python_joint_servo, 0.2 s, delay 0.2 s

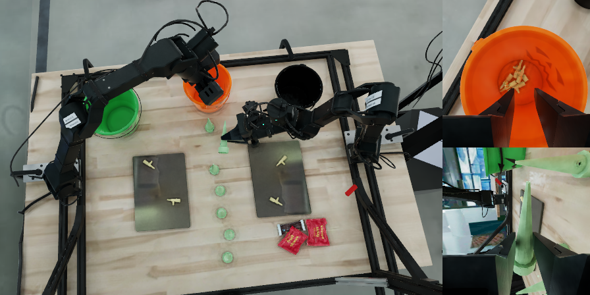R joints -20 107 28 61 -25 83, 77 -40 102, -9 96 -26, 2 -26 -96, 17. L joints 30 128 120 -60 0 0, 255 3 141, 18 -31 -93, -87 -49 0, 20. Camera -194 -6 1035, 25 -2 -97, -11 -99 -1
right.servo_j([-0.347, 1.862, 0.495, 1.063, -0.432, 1.456])
right.gripper.move(0.017)
left.servo_j([0.523, 2.241, 2.086, -1.046, 0.001, 0.006])
left.gripper.move(0.020)

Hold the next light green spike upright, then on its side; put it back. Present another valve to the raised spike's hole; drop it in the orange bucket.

right.servo_j([-0.335, 1.856, 0.490, 1.064, -0.405, 1.064])
right.gripper.move(0.000)
left.servo_j([0.516, 2.144, 1.915, -0.916, 0.006, 0.006])
left.gripper.move(0.040)
